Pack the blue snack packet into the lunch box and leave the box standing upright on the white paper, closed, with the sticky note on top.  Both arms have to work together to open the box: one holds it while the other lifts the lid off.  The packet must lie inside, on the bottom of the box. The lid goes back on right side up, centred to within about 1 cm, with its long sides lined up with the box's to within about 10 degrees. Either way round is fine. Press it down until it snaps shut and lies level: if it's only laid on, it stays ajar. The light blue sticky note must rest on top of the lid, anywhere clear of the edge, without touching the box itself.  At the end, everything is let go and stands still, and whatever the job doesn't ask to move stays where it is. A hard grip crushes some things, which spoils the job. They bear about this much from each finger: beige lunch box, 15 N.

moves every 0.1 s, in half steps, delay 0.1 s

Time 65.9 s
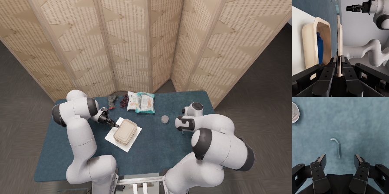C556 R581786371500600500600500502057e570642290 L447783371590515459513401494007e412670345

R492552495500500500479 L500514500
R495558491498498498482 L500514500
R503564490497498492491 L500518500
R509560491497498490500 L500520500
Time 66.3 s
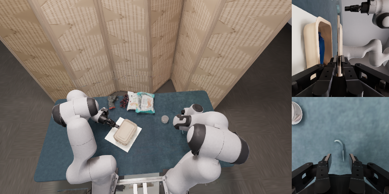C556 R578790372495600502600505502037e566642296 L447784370590515459514401494007e412670345

R513556491497498488500 L500520502
R515550491495496488500 L500520504
R515544493495496490500 L499518506
R514536495497498494500 L497516506
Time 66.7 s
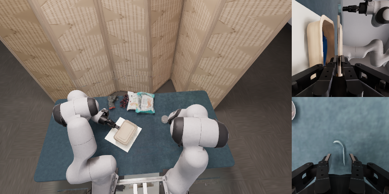C556 R578797371497600502600503502036e553644307 L447787370590515459514401495007e412671346

R514526497 L497514506
R510524497 L497512506
R506522499 L497512508
R502522500 L497512508
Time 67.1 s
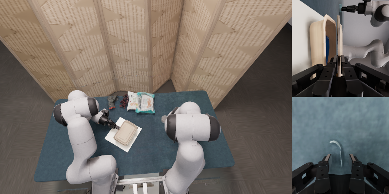C556 R579800371499600501600501502036e548646313 L447788370590515459515401496007e411672347

R502516500 L497512508
R502512500 L499514506504500496494
R502508500 L499510506504500496494
R500508500 L497508506504500496494
